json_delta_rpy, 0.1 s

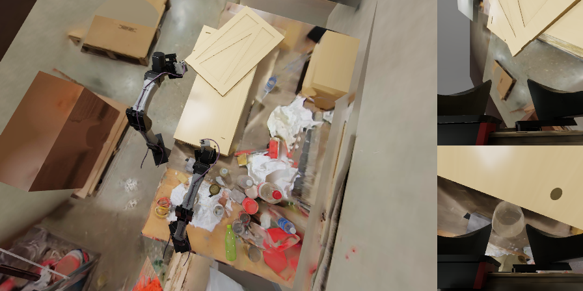R 315 137 84, 12 46 -88, 96 -27 -1, 84. L 305 754 256, 63 54 -55, -3 -69 -72, 87. Camera 362 9 1239, 5 16 -99, 95 -31 0

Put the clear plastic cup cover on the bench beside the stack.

{"right": {"position": {"x": 0.2, "y": 0.6, "z": 0.7}, "rotation": {"roll": 0.1, "pitch": -0.1, "yaw": 0.0}, "grip": 0.83}}
